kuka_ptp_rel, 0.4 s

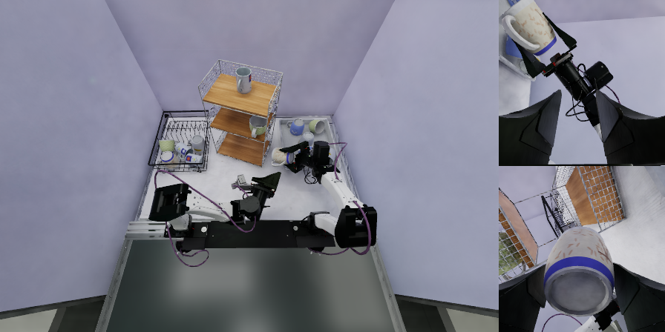R joints 3 65 39 -9 -28 79, 314 -182 186, 70 51 -51, -48 -20 -86, 80. L joints -88 92 47 53 -67 -80, 157 -110 277, 93 -36 4, -6 -5 100, 44. Camera -181 -1 956, 50 0 -87, -1 -100 -1

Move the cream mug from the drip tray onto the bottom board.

R: PTP_REL {A1 2.15, A2 -4.20, A3 -6.41, A4 5.78, A5 -3.01, A6 4.88}
R: GRIP(39.1)
L: PTP_REL {A1 0.58, A2 3.01, A3 -3.03, A4 6.66, A5 1.33, A6 -3.91}
L: GRIP(44.6)
